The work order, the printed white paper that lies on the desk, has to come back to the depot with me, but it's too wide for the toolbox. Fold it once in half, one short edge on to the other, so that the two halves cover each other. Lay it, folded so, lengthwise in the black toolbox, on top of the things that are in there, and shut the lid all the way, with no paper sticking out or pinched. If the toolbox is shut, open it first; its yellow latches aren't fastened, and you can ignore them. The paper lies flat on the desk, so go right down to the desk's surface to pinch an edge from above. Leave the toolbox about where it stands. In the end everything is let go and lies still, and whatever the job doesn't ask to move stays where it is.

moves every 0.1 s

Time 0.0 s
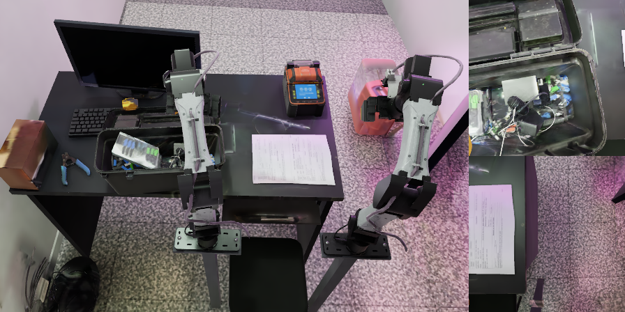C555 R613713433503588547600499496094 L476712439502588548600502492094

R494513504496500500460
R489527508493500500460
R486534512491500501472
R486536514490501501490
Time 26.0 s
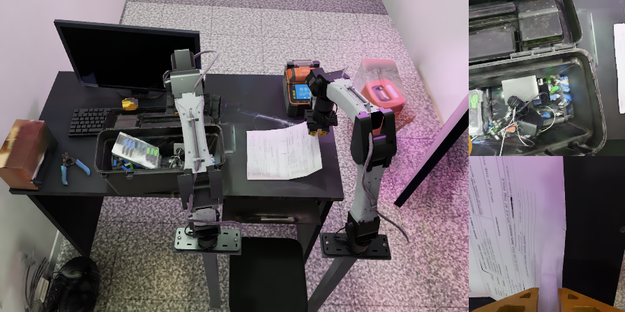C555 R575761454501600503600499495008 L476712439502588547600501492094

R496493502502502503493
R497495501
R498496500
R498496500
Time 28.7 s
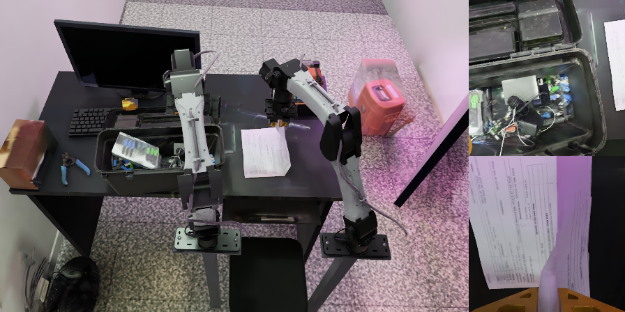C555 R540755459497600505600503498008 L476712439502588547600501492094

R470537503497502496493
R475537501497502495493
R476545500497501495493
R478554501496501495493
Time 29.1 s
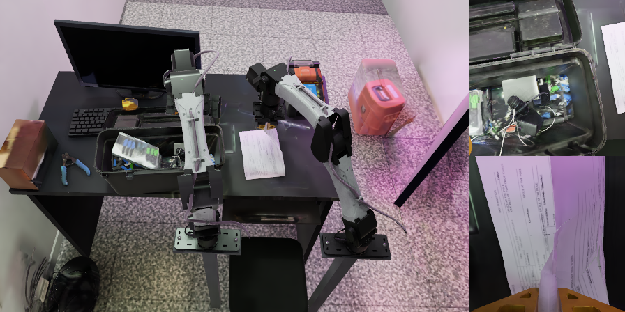C555 R530759459496600507600504498008 L476712439502588547600501492094

R484556502495502494493
R489559500495502493493
R490552500497501494493
R491548497497500494493
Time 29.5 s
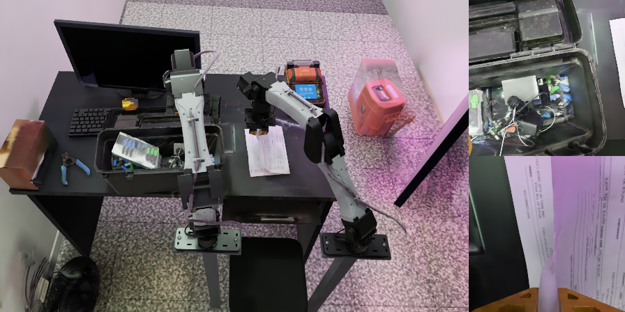C555 R525768461496600506600504496008 L476712439502588547600501492094

R495547495496500494493
R499547494495500493493
R502543494495501493493
R503542494496500494493
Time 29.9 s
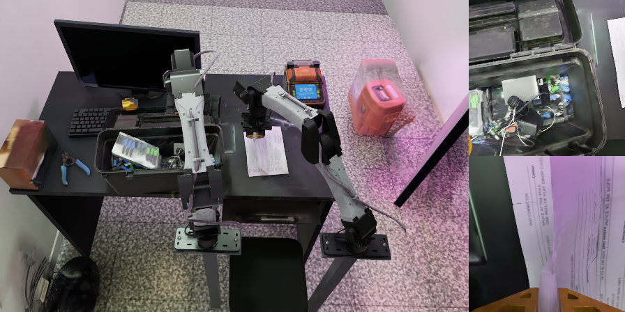C555 R522774461496600506600504496008 L476712439502588547600501492094

R503543494496500494493
R506543493495500493493
R506539494495500493493
R505537495496500494493
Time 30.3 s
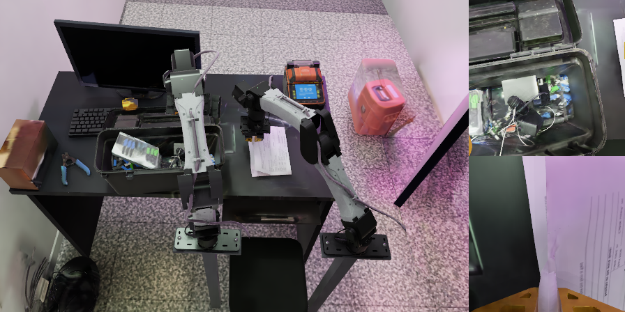C555 R522778461496600506600504496008 L476712439502588547600501492094

R505538494496500494493
R506535493496500493493
R506532493496500493493
R506530493496500494493
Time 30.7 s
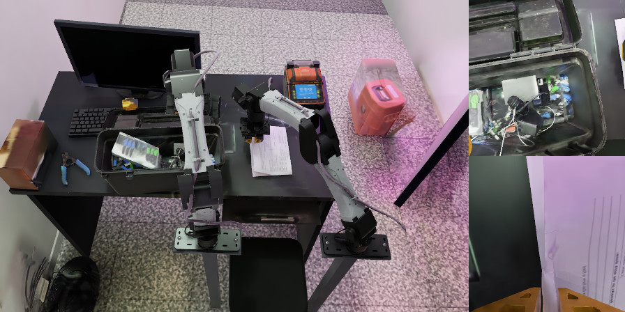C555 R522780461496600506600504496008 L476712439502588547600501492094

R506529494496500494493
R506529493496500494493
R506528494496500494493
R505524494497500494493
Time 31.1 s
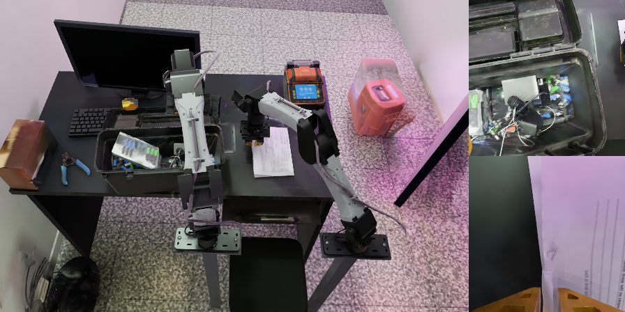C555 R523783460498600504600502496008 L476712439502588547600501492094

R503515496498500496493
R501504499
hold
hold
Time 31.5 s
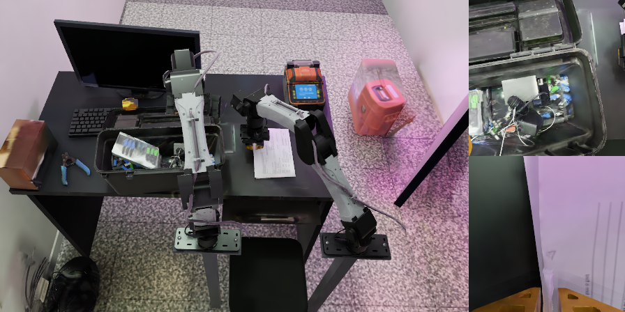C555 R523787459502600502600498496008 L476712439502588547600501492094

hold
R500499501500500500519
R499499501500500500519
R499499501500500500513
